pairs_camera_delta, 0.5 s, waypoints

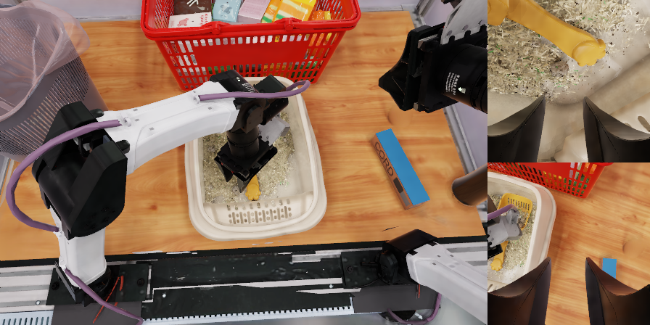R 221 -124 448, -31 -53 79, 93 -34 13, 31. L -14 38 685, 11 49 86, 72 55 -41, 40. Camera 717, 0 -39 -92

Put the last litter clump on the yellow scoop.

R: position x=+0 y=+0 z=+0 grip=-1 | L: position x=+0 y=+23 z=+51 grip=+1
